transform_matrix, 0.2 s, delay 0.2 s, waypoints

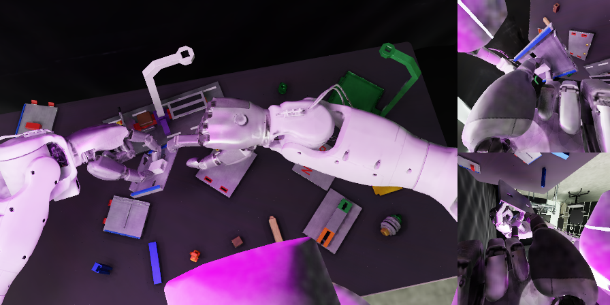R 420 63 286, 3 76 -65, -53 -54 -65, 31, tips -50 -74 200, -48 -114 200, -28 -77 98, -6 -78 91, 12 -85 82. L 424 126 236, -46 -62 -63, 88 -38 -27, 21, tips -45 82 194, -45 112 195, -26 79 99, -6 81 93, 13 87 83. Camera 172 34 1059, 29 -6 -96, -21 -98 0
right matrix: 0.850 -0.525 0.034 0.420 -0.366 -0.544 0.755 0.063 -0.378 -0.655 -0.655 0.286; gripper: 0.031; thumb: -0.050 -0.074 0.200; index: -0.048 -0.114 0.200; middle: -0.028 -0.077 0.098; ring: -0.006 -0.078 0.091; little: 0.012 -0.085 0.082
left matrix: 0.077 0.883 -0.463 0.424 0.684 -0.385 -0.620 0.126 -0.725 -0.269 -0.634 0.236; gripper: 0.021; thumb: -0.045 0.082 0.194; index: -0.045 0.112 0.195; middle: -0.026 0.079 0.099; ring: -0.006 0.081 0.093; little: 0.013 0.087 0.083

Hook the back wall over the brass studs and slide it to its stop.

right matrix: 0.850 -0.526 0.033 0.421 -0.366 -0.545 0.755 0.069 -0.378 -0.654 -0.655 0.280
left matrix: 0.077 0.884 -0.462 0.425 0.682 -0.385 -0.622 0.126 -0.727 -0.267 -0.633 0.237; gripper: 0.006
